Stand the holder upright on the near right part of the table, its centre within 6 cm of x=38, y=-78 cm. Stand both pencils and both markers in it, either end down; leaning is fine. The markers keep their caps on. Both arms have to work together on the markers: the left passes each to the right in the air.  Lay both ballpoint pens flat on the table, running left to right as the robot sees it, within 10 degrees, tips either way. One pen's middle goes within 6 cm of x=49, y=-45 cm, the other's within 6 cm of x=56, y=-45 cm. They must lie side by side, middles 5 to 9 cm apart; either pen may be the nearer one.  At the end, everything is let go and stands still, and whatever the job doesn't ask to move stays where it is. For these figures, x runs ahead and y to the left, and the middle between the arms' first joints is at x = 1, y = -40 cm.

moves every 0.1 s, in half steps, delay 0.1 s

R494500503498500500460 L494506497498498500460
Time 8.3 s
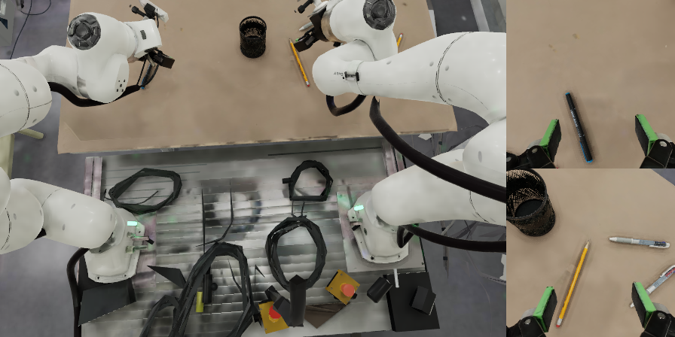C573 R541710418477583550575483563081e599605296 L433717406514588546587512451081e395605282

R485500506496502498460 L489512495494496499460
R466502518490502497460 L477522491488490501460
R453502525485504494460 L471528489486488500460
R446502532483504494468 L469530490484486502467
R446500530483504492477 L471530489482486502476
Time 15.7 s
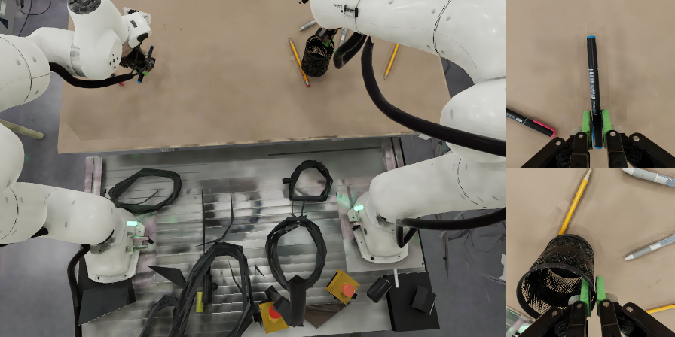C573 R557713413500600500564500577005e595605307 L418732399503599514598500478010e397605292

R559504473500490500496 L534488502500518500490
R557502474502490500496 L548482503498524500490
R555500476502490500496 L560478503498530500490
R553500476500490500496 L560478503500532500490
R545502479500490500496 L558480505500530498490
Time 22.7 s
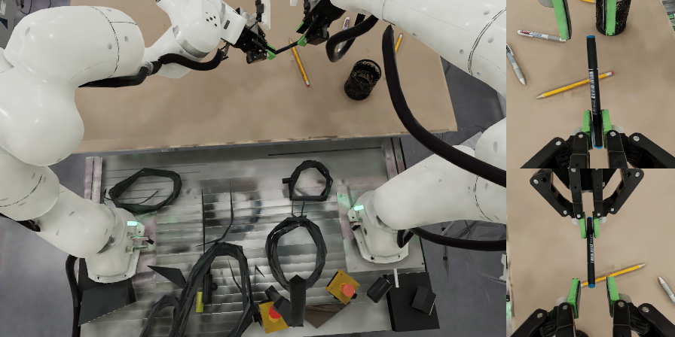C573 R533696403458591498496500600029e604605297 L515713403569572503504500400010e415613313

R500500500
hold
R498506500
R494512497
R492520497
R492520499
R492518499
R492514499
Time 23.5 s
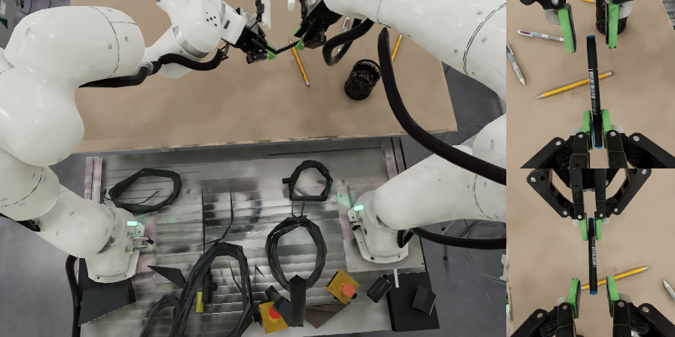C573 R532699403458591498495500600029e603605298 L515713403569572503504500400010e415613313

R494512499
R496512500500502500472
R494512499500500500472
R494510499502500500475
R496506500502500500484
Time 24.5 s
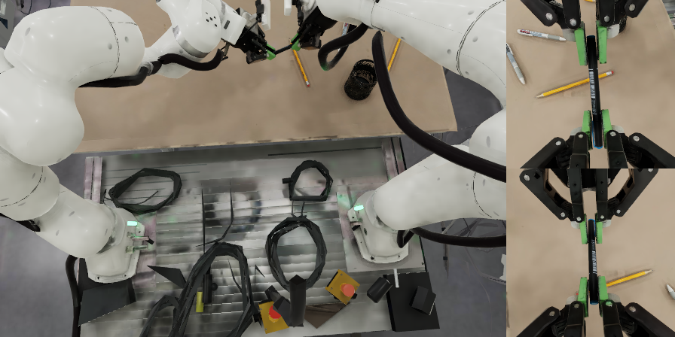C573 R530703402458591498496500600009e602605299 L515713403569572503504500400010e415613313

L490490499500500500518
L476484497500500500510
R508494501500502498491 L452480499500504502500
R516490498501502494491 L436480499500508504500
R539480492500504486491 L428498500501510506500
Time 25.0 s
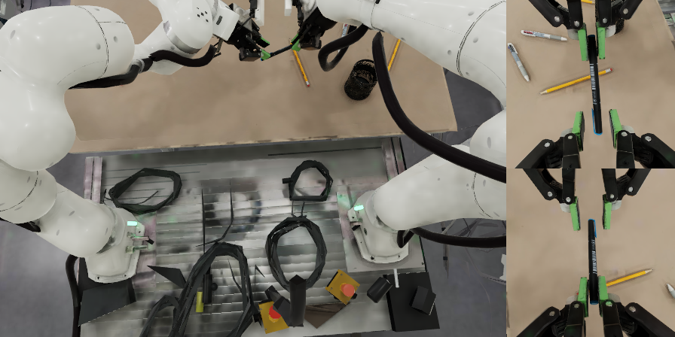C573 R531702402458591499496500600009e603605298 L509709403569572502503500400029e412611310

R554474488498504482491 L430510500503510506500
R564470489499504478491 L434520499501510506500
R564470489499506478491 L432518500502512504500
R562472489499506478491 L429514502502512504500
R564470487499504478491 L432514500501512506500
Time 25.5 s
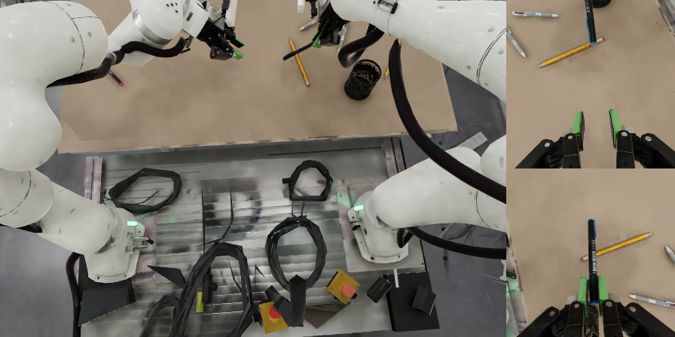C573 R545696400474597499500501600009e605606291 L491711403566575497493502400029e407609308

R564470489499506478491 L434514499503512506500
R563468491499506478491 L432514500503512506500
R564472489499506478491 L430516500501510506500
R566474489499506476491 L432514500501510506500
R566482487499504476491 L434514500501512506500
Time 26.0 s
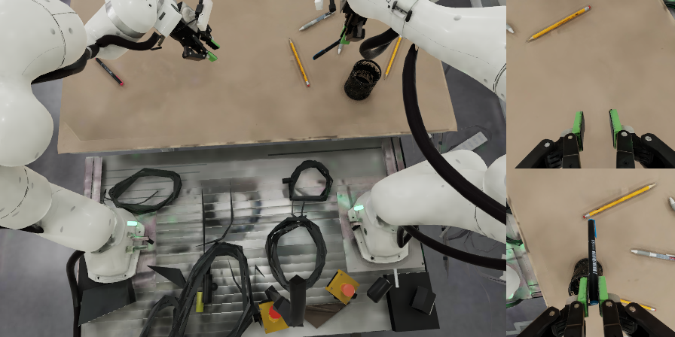C573 R562688397494600499505502600009e606607285 L473714404561579492483503402029e403609307

R566486487499504478491 L432514498501512506500
R570492488499506478491 L432514500502512504500
R572494488500506478491 L431514502504512504500
R568494488500506478491 L432516500503512506500
R570494486500506478491 L432516500501512506500
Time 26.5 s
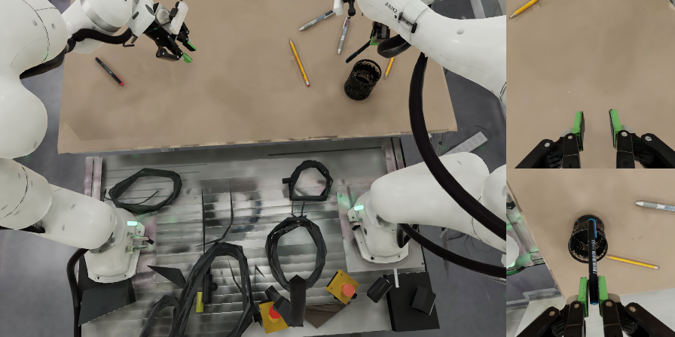C573 R580685394514599498510501600009e606607281 L455718404556582488472504404029e401609308

R558504488498504480491 L434516500501512506500
R545514491500504484491 L433516504501510506500
R521536496501504490491 L433516502501510506500
R504548500 L431514502502512504500
R492556503 L431516502502512504500
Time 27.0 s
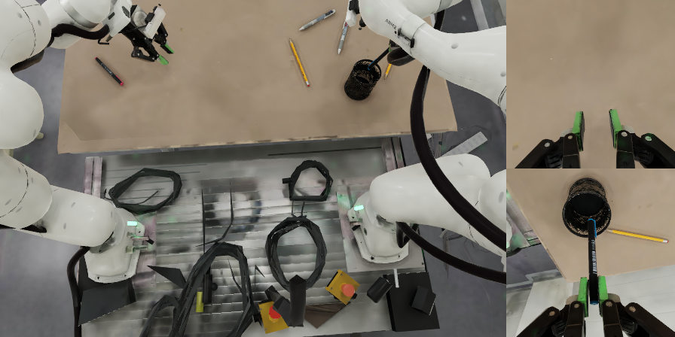C573 R591690391526596496513500599009e605608279 L437722405550585484463504407029e398609309

R491552505 L433516504501512506500
R491544505 L435516503501512506500
R492540503 L433514502501512506500
R492534503 L431514502501512506500
R494532501 L431516502501512506500
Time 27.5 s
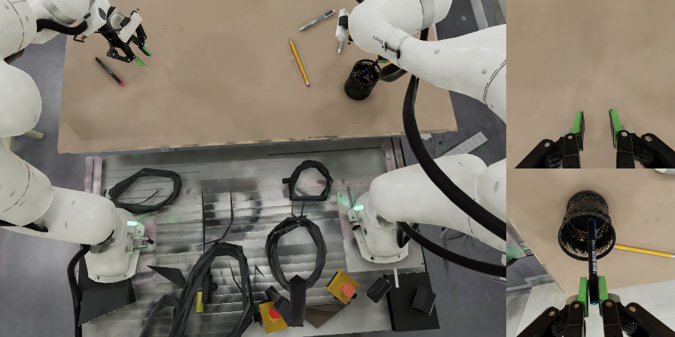C573 R588702392527596496513500599009e604607282 L420725405543588480453504412029e396610312

R496528502 L435516503502512504500
R496528502 L437516503502512504500
R496526504 L443512504501512506500
R496526504 L447512502501512506500
R496518504 L454510501501510506500
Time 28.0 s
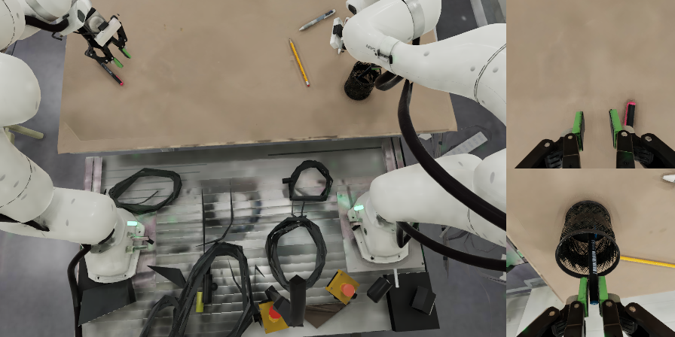C573 R586710392527596496514500599009e603606285 L403728406537590478443503418029e394611316

R498510502 L456512501502510504500
L464508502504512504500
L468508502501512506500
L482506502502506504500
L484506502502506504500
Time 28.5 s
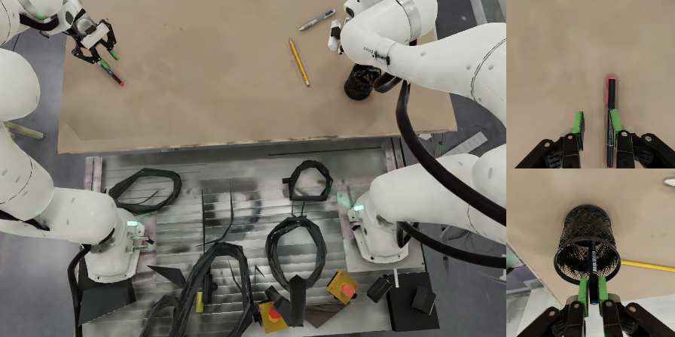C573 R586711392527596497514500599009e602606286 L394730406530592477436501423029e393612317

L480508500502508502500
L478508500500508504500
L482506502500506502500
L486504502502506502500
L484504500502506502500
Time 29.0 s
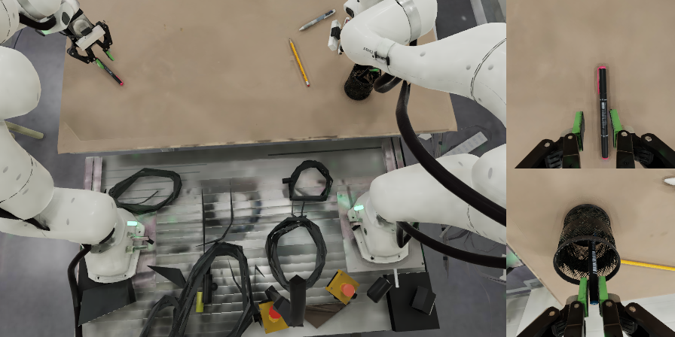C573 R586711392527596497514500599009e602606286 L390731406527593476432501427029e393613319

L486506498502506504500
L490504499
L492504501500504502500
L494504499
L496504500
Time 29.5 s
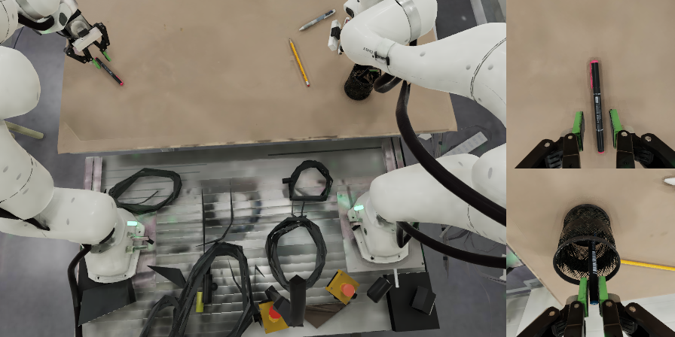C573 R586711392527596497514500599009e602606286 L387732406524594476429500430029e392613319

hold
hold
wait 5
R500500500498500500519 L500506502
R500500500498500500519 L500514502
R496486502500500500518 L498528502
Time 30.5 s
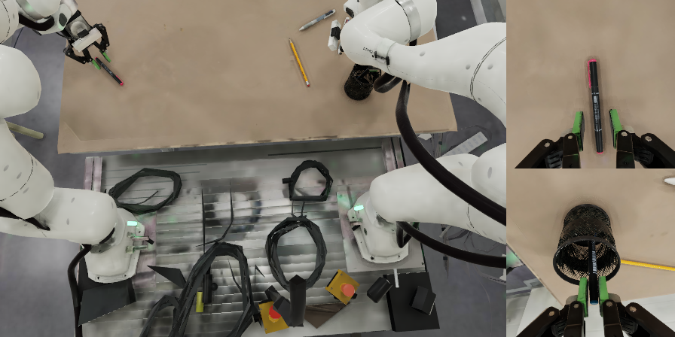C573 R586712392527596496514500599014e602606286 L386733406524594475429499430029e392613319

R492472501500500500510 L498536502
R491464507502508500500 L500530502502498498472
R492466517502516502500 L502518502502498498472
R504490533506528505500 L502506502500500500475
R514512540506536505500 L502502500500500500483
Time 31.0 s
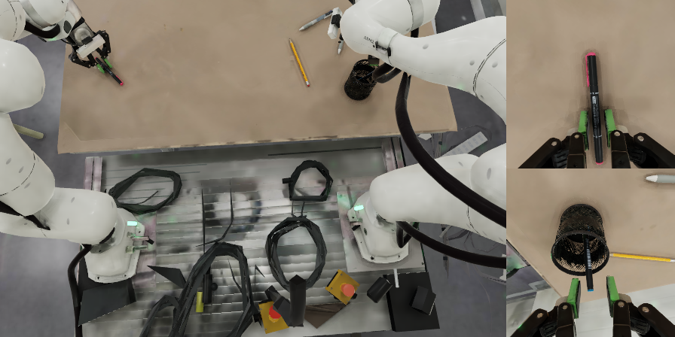C573 R585705395526597497523497597029e602606287 L386739407524594476429500430014e392614323

R517526544507536505500 L502500502500500500491
R513522544507536505500 L502500500500498500491
R513518544509538505500 L502484500500498500491
R515522544507538505500 L502468500
R516524538507536507500 L500456498
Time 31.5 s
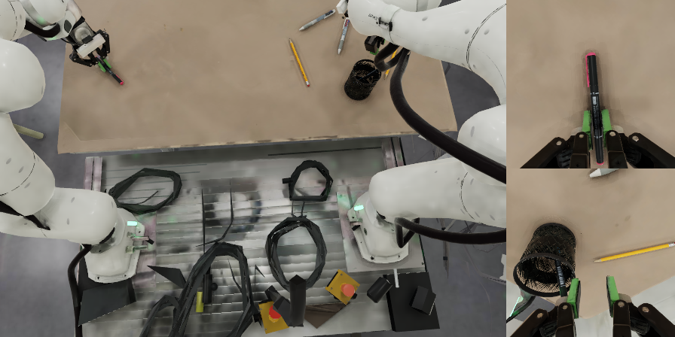C573 R589710407520598496556492583029e599605298 L386738407524594476429500429009e392614322

R518526532509536507500 L498458498
R524528517509536505500 L498478498
R528534503507538505500 L500494498
R528534497507538505500
R528530497509536505500 Le488500497
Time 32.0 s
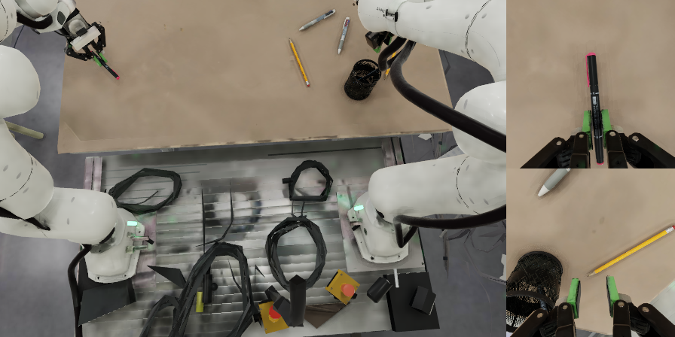C573 R596718412514599497581490557029e599605304 L386731407524594475429500429009e392613319

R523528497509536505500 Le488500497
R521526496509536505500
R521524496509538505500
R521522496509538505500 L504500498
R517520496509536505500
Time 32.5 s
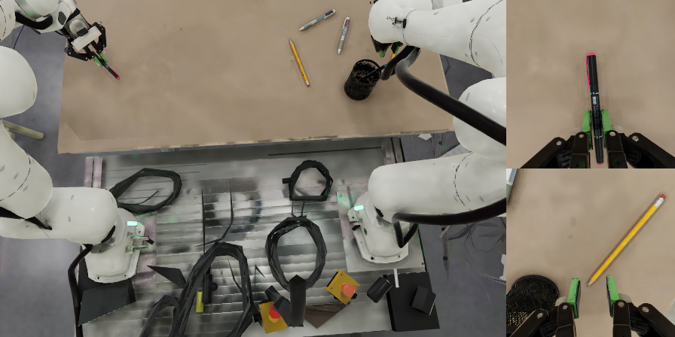C573 R603725412510599502597490524029e599605304 L386731407524594475429499429009e391613319

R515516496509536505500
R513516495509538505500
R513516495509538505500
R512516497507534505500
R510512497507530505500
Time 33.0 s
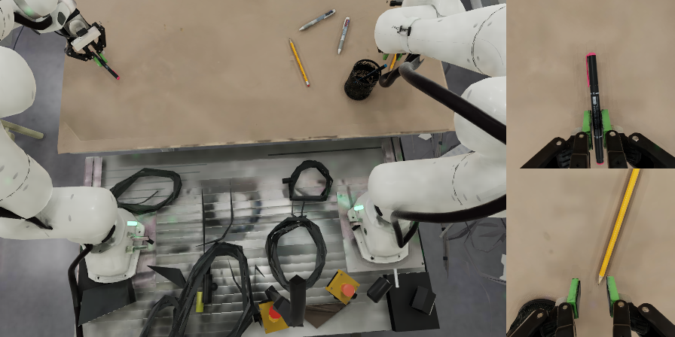C573 R607729411507599507599494488029e600605303 L386731407524594476429500429009e391613319

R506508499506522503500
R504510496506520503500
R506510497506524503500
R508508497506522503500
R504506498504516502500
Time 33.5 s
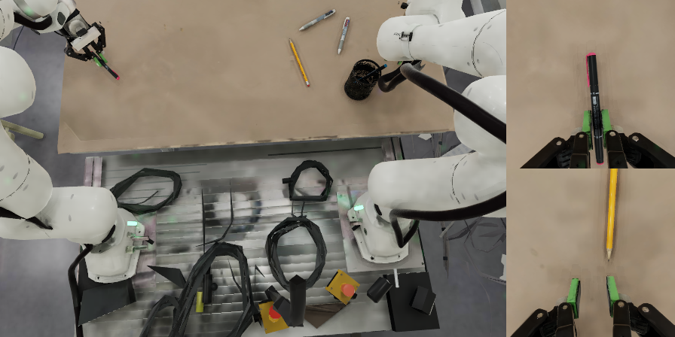C573 R609732411506599511594498465029e600605303 L386731407524594476429500429009e391613319

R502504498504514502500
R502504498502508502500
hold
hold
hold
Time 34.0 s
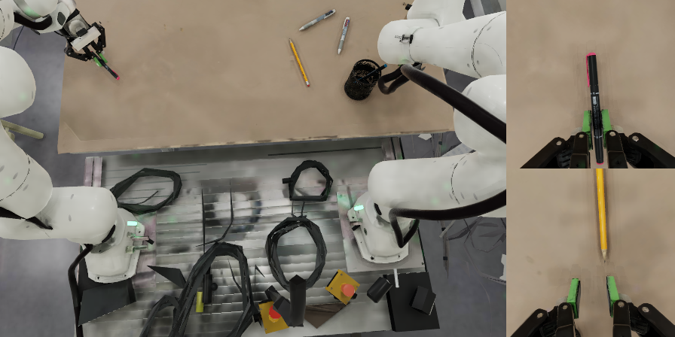C573 R610732411506599513591500458029e600605303 L386731407524594476429500429009e391613319

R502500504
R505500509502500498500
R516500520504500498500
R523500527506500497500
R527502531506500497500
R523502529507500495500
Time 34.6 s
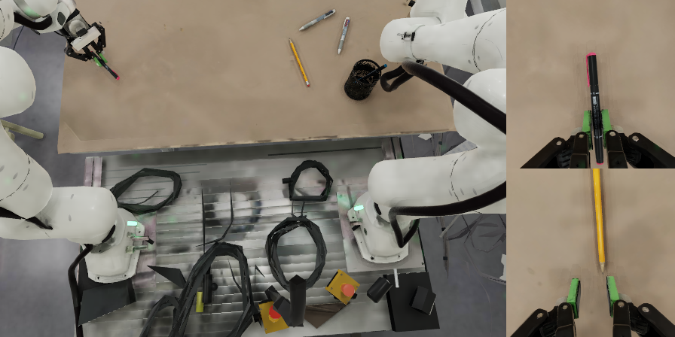C573 R614732415507598517591500458029e600605306 L386731407524594476429500429009e391613319

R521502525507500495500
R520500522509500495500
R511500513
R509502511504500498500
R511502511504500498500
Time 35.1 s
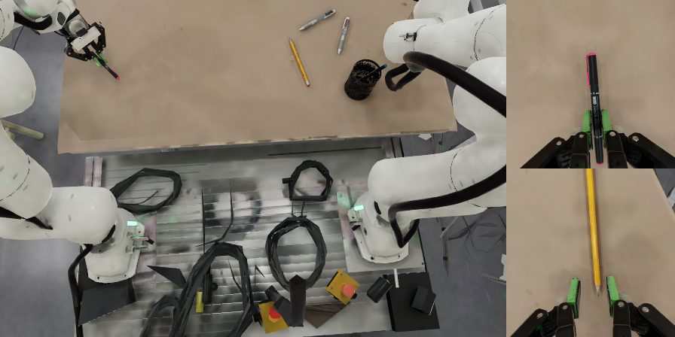C573 R618732421510597522591500458029e601605310 L386731407524594476429500429009e391613319

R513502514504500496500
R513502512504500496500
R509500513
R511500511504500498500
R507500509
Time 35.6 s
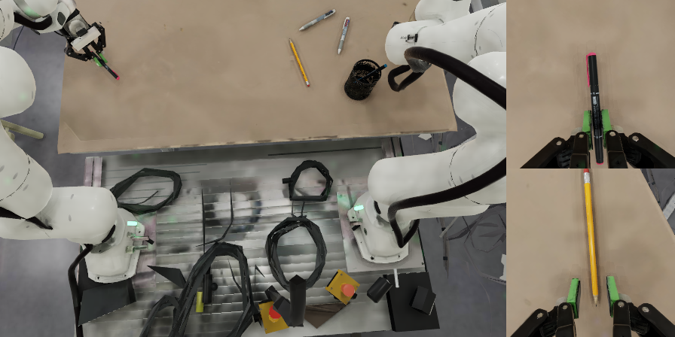C573 R620732424512596526591500459029e601606312 L386731407524594476429500429009e391613319

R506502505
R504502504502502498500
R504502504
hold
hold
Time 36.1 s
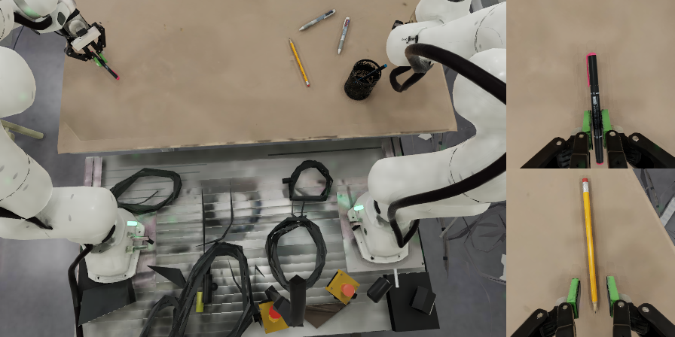C573 R621732425513595528591500458029e601606313 L386731407524594476429500429009e391613319

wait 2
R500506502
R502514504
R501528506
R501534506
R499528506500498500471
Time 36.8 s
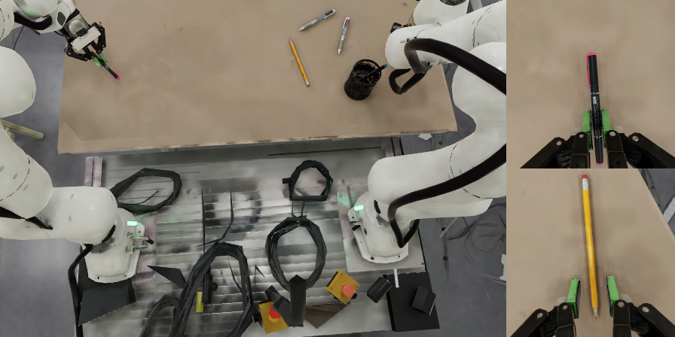C573 R621736426513595528591500458029e602606316 L386731407524594476429500429009e391613319

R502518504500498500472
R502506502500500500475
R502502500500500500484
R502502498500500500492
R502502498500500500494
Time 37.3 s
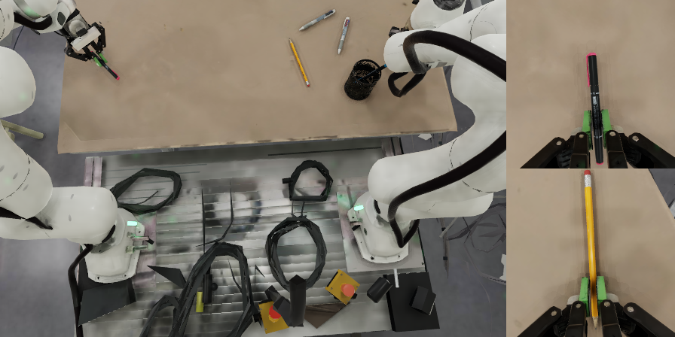C573 R621739426513595528591500459006e602607319 L386731407524594476429500429009e391613319

R502486498500500500494
R500470498500500500494
R500458498
R498458498
R498478500
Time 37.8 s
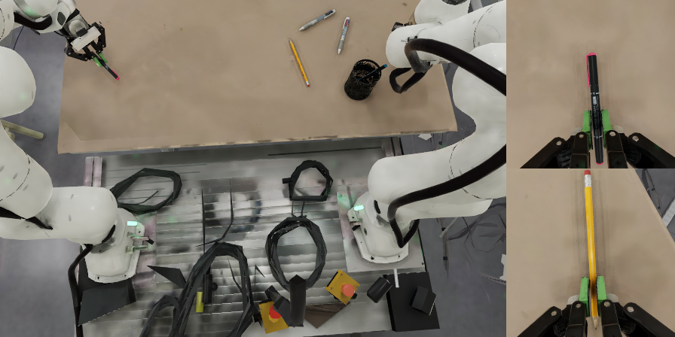C573 R622733426513595529591500458006e602606315 L386731407524594476429500429009e391613319

R498494500
hold
hold
hold
hold
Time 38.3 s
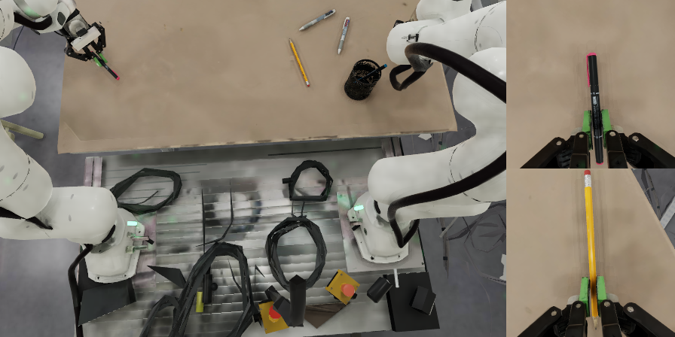C573 R622732426513595528591500459006e601606313 L386731407524594476429500429009e391613319

R498492496496496500494
R497484490490494499494
R493466475480488498494
R488454464474482499494
R486446460470480499494
R488446460470478499494
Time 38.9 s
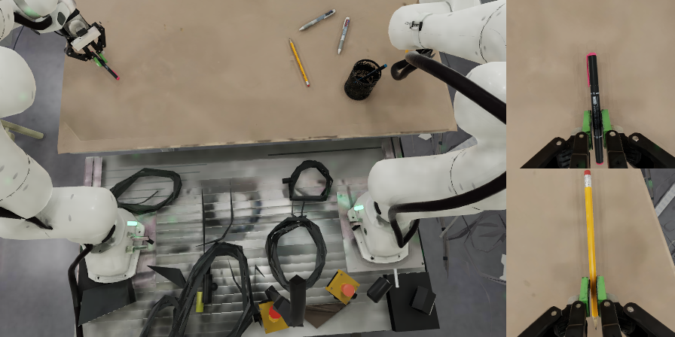C573 R620724420512598515595493470006e600605307 L386731407524594476429500429009e391613319

R488450462468478498494
R488450462468480498494
R490452465468480498494
R490454467470478499494
R491456469470478497494
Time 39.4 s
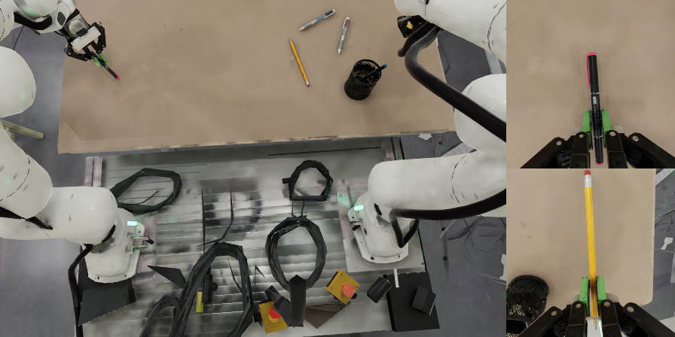C573 R616711410513599489599486493006e600605304 L386731407524594476429500429009e391613319

R491456469468478496494
R491458469468480496494 L510498501
R493458471468480496494 L520494500500496500492
R489460475470478497494 L542490499500488500492
R482460478470478497494 L557486498500482498492
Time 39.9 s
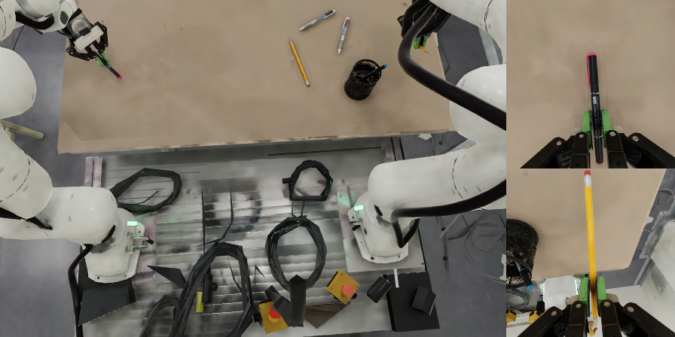C573 R614701401520591465597485518006e599605310 L389731407524594476431499427009e391612318

R476464485470478497494 L567486498502482500492
R471466491468478496494 L567486498502480500492
R468470496468480496494 L569486496500480500492
R468470496468480496494 L567486498500480498491
R470470497470478497494 L566484500500480498491
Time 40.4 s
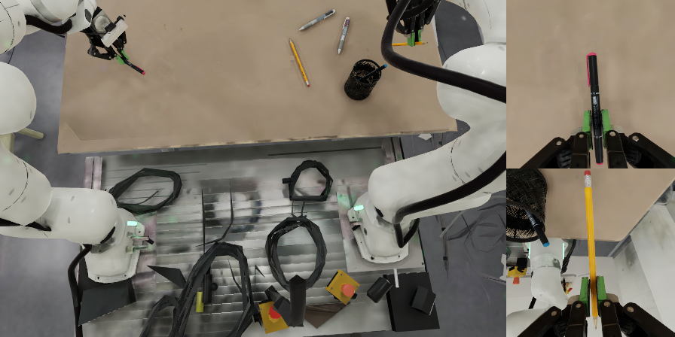C573 R606692397532578446591492541006e596608320 L406727406528594481446499416009e394610312

R468468494470478497494 L567486498500480500491
R468468494470478497494 L567484498500482500491
R470470497468480496494 L568486500500482500491
R470472497468480496494 L567486498500480498492
R468470496470478497494 L565486497500480498492
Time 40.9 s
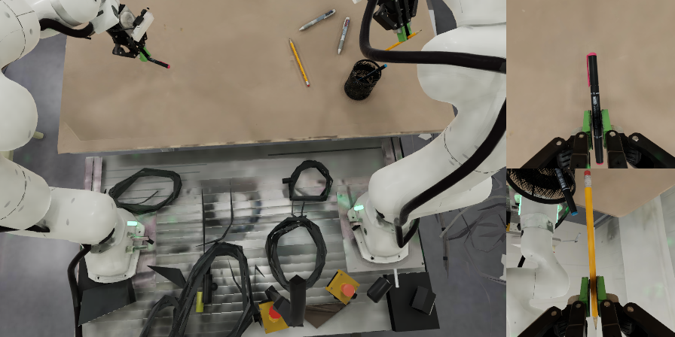C573 R597685395546559434580505559006e592612332 L424722406531594486462499408009e397608307

R470484499476482497494 L567484498502480500492
R474500499480486498494 L566484500500480500492
R484530502488494499494 L567486498500480500492
R488546503 L561486499500482498492
R490550503 L557486498500482498492
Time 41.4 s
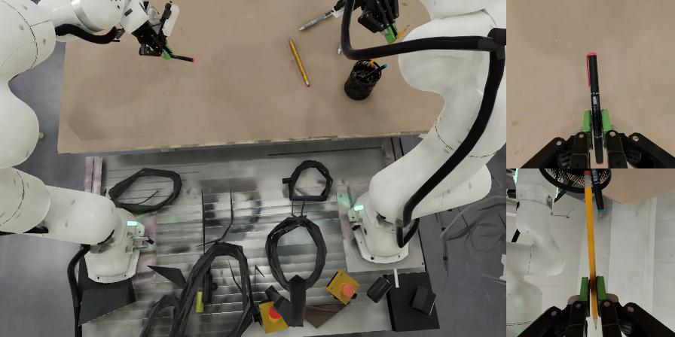C573 R590687395555546430572515567006e587617341 L441718405533594493480499402009e399607303

R490548501 L553488498500480500492
R490544501 L544492499500480500492
R490540499 L540492499500480500492
R492532499 L534492500500480500492
R494528501 L532492500500482500492
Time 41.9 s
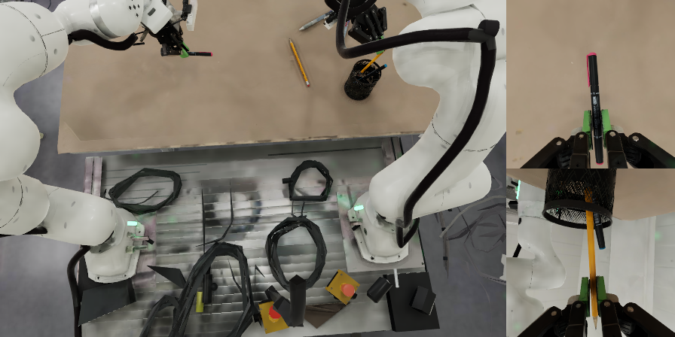C573 R588698395555546431572515567006e586619344 L454716405534594499498499400009e401607300

R496516502 L518496498500490500492
R496516500 L514496500502490500492
R496516500 L516496500500486500492
R496518500 L520496498500488500492
R496514502 L514498500500490500492
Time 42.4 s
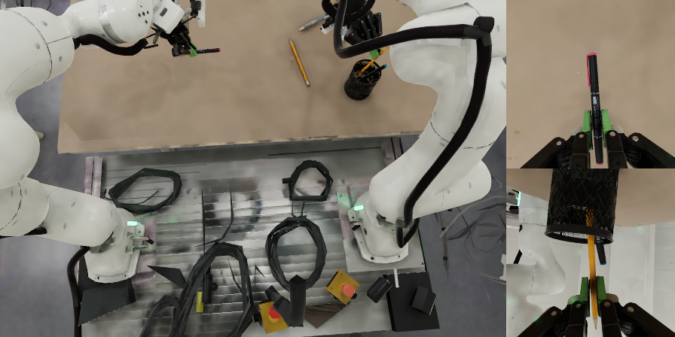C573 R586703395555547431572515567006e586620346 L459714405534594503511500401009e402606299

R496512502 L510498501500490500492
R496512500 L514498498500490500492
R498512500 L512496499500492500492
R498510500 L508498501500494500492
R498508500 L506498501500494500492
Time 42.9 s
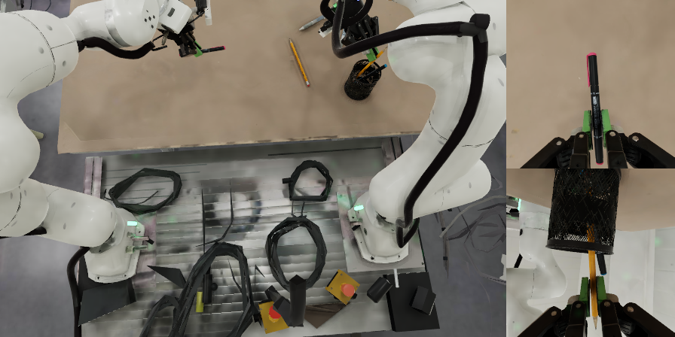C573 R586707395555546431572515567006e585621347 L462713405534594506519499402009e402606298

R498504500 L506500501
hold
hold
hold
hold
R500500500500500500522 L506498501500500498492
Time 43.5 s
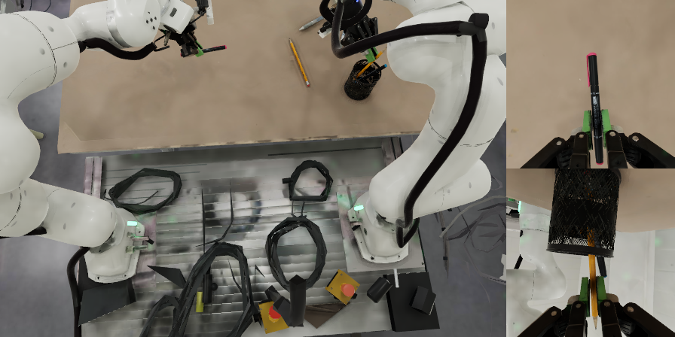C573 R585707395555546431573515567006e585621347 L463713405533594507521500402009e402606298

R500500500500498500522 L512498499501502494492
R495496507500498500520 L530498497502504484492
R490490515500500500512 L540500499502506478492
R477482526502498502500 L550500500505508474492
R466478532502498504500 L554498500503508472492
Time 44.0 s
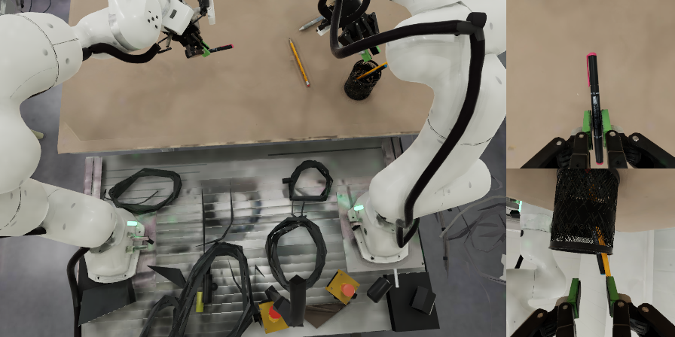C573 R584706397555547431572515568028e584622347 L469713404544590507518499402009e403607298

R453480523506492515500 L559496499503508470492
R450484514511490525500 L556496500503508470492
R451488503517488530500 L556496500503506470492
R452490497516488532500 L556496500503508470492
R450498496514486532500 L558496501505508470492
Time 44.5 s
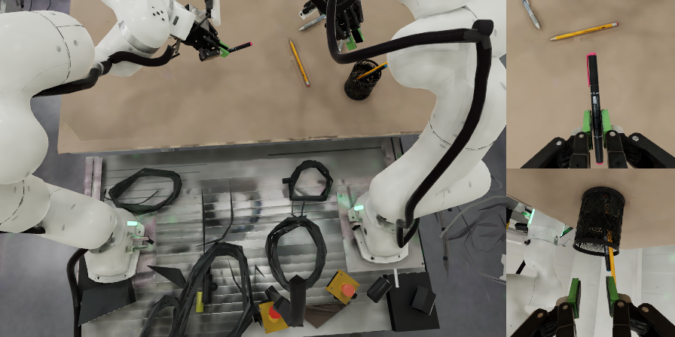C573 R571701402549564441563521575028e584619343 L484712404566575506511498401009e404608303

R450496498514486532500 L558496501505508470492
R450494500516488532500 L557496498503506474492
R452494499516488532500 L554496500502506478492
R454496499516486532500 L550494502504504484492
R454498499516486532500 L548496501501502490492
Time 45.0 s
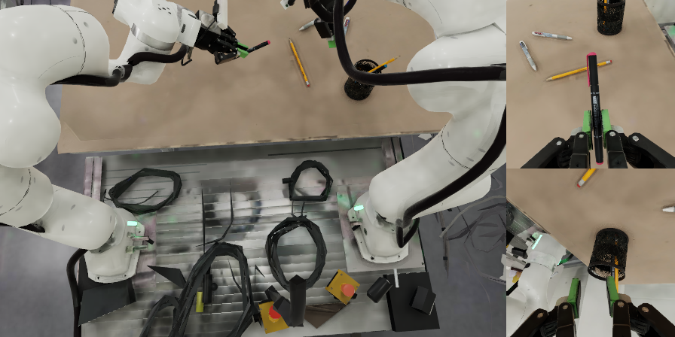C573 R558699402535583456547525585028e587612331 L497711403580559503504499400009e407610309

R460496497516486532500 L542498501
R464496498516488532500 L540498503
R466498498516488532500 L536498502
R468498498516486532500 L532498500
R474500499516486532500 L528498501
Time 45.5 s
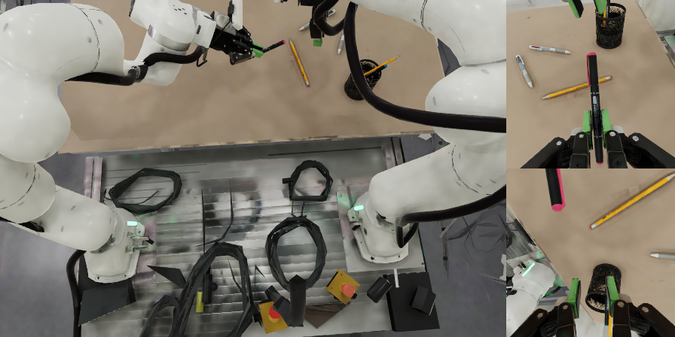C573 R545698403510596475526522594028e591607315 L508710403583556503503500400009e410611312

R476500499516486534500 L528500501
R478500500516486534500 L528498503
R478498500516486532500 L526498501
R478500498515488530500 L522498500
R480500498513490528500 L520500500
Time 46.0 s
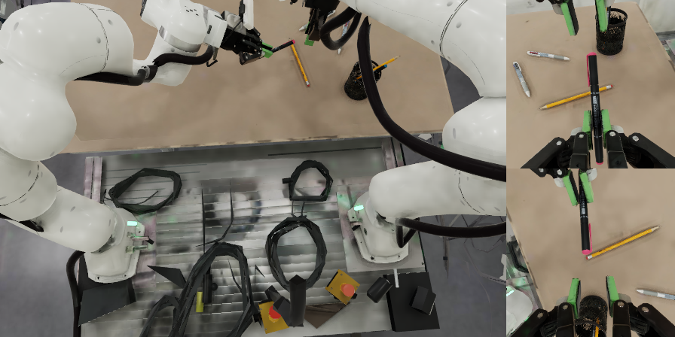C573 R538696403482598489509513599028e594605302 L514710403583556503503500400009e412612314

R488502499510492519500 L516500502
R490500499510492517500 L514500502
R484498498510490519500 L514500502
R488498499510492521500 L514500502
R492500499508494515500 L512500501
